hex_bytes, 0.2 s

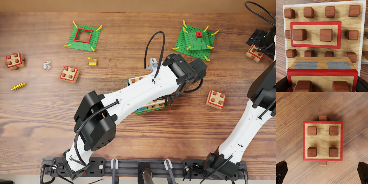R 528 757 493, 23 93 28, 77 0 -64, 82. L 54 688 267, -25 94 23, 95 20 24, 63. Camera 837, -1 93 36, 100 1 0

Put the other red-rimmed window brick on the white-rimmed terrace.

8008008008008008002087ED7F982E8077FC803C3A
